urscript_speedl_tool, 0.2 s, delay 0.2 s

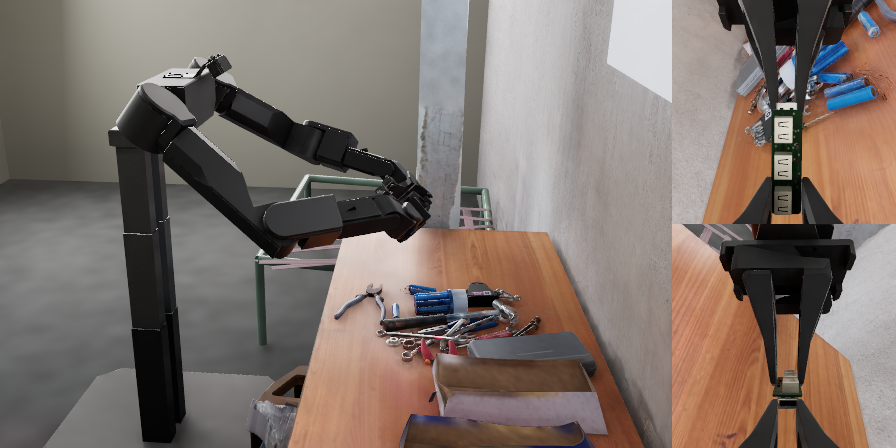R 199 644 1804, 31 28 91, 71 -70 -3, 9. L 220 662 1852, 19 25 -95, -70 71 4, 16. Camera 794, 0 34 94, 100 0 0

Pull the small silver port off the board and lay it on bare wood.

speedl(in_tool([0.029, -0.001, -0.068, 0.00, -0.04, 0.01]), a=5) # right
rq_move(255) # right
speedl(in_tool([0.011, 0.000, 0.008, -0.02, 0.02, 0.01]), a=5) # left
rq_move(255) # left
